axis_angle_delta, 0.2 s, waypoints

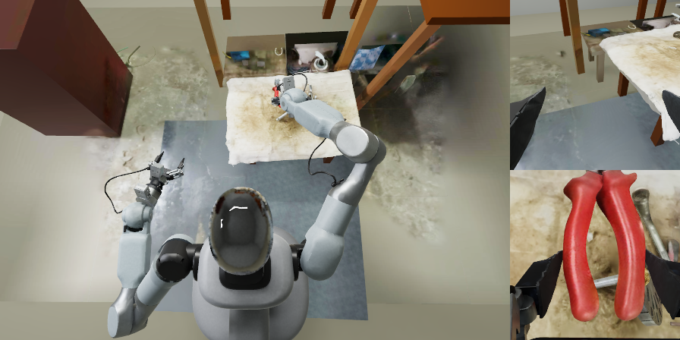R 735 -149 164, 59 7 -80, 17 -98 5, 68. L 418 327 216, 92 -27 -28, -28 -96 -2, 92. Camera -17 -34 1269, 33 1 -94, 1 -100 -1

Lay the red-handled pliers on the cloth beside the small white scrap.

right position: 0.2 3.2 -1.8; rotation: 0.23 -0.37 -0.90 1.7; gripper: 2.7
